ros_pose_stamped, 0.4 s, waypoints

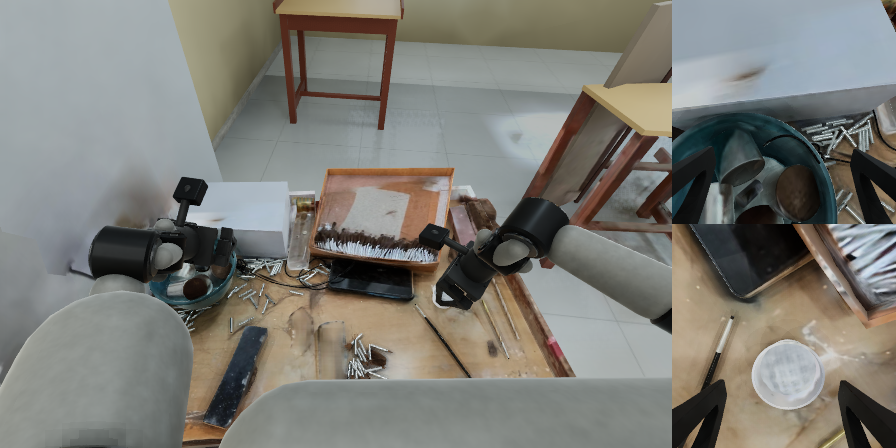R 415 -170 55, 15 20 -97, 77 -63 -1, 70. L 485 294 120, 68 -15 -72, -21 -98 1, 88. Base. Camera 63 62 612, 69 -2 -73, -1 -100 1
right_pose: {position: {x: 0.4146, y: -0.1703, z: 0.0550}, orientation: {x: -0.897, y: -0.424, z: -0.113, w: 0.059}}
right_gripper: {position: 0.0701}
left_pose: {position: {x: 0.4848, y: 0.2943, z: 0.1204}, orientation: {x: 0.922, y: -0.096, z: 0.374, w: 0.042}}
left_gripper: {position: 0.0884}
base: {forward: 0.0000, left: 0.0000, turn_left: 0.000}

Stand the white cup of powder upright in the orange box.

right_pose: {position: {x: 0.4204, y: -0.1717, z: 0.0335}, orientation: {x: -0.897, y: -0.421, z: -0.123, w: 0.059}}
right_gripper: {position: 0.0718}
left_pose: {position: {x: 0.4846, y: 0.2943, z: 0.1202}, orientation: {x: 0.923, y: -0.095, z: 0.369, w: 0.044}}
left_gripper: {position: 0.0900}
base: {forward: -0.0002, left: -0.0001, turn_left: 0.000}
